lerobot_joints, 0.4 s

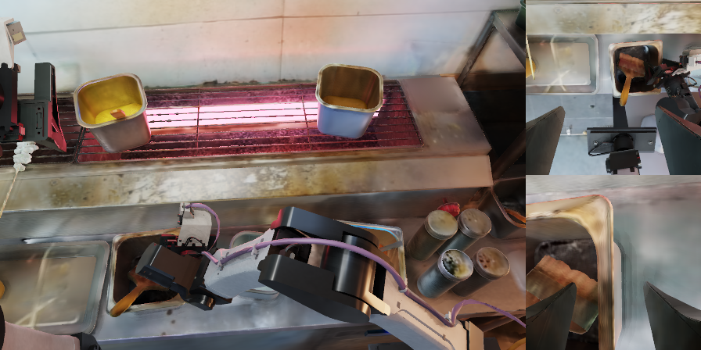R joints 71 139 82 3 34 62, 241 184 71, 69 28 -67, 8 -95 -31, 64. L joints 11 86 111 -88 6 9, 276 331 454, 46 -2 -89, 1 -100 2, 87. Camera -63 19 850, 56 -3 -83, -5 -100 0
{"right_j1.pos": 70.6, "right_j2.pos": 138.5, "right_j3.pos": 81.8, "right_j4.pos": 3.4, "right_j5.pos": 34.0, "right_j6.pos": 61.9, "right_grip.pos": 74, "left_j1.pos": 10.7, "left_j2.pos": 86.2, "left_j3.pos": 111.0, "left_j4.pos": -87.9, "left_j5.pos": 5.9, "left_j6.pos": 8.7, "left_grip.pos": 100}

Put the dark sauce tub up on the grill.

{"right_j1.pos": 70.8, "right_j2.pos": 138.5, "right_j3.pos": 81.7, "right_j4.pos": 3.7, "right_j5.pos": 34.3, "right_j6.pos": 62.0, "right_grip.pos": 1, "left_j1.pos": 10.7, "left_j2.pos": 86.2, "left_j3.pos": 111.0, "left_j4.pos": -87.9, "left_j5.pos": 5.9, "left_j6.pos": 8.7, "left_grip.pos": 100}
